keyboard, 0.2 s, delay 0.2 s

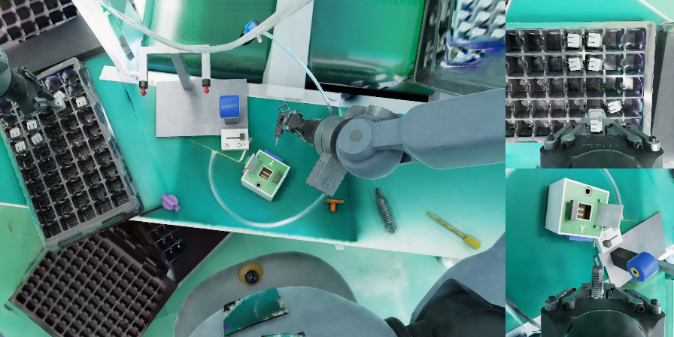R 61 1022 283, -39 85 37, -80 -51 32, 16. L -408 1048 331, 19 98 8, -40 0 92, 17. Camera 1129, 0 98 18, 100 0 0

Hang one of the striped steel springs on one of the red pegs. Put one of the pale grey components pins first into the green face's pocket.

R> a17 r8 s5 k4 e5 j5 x15 L> x9
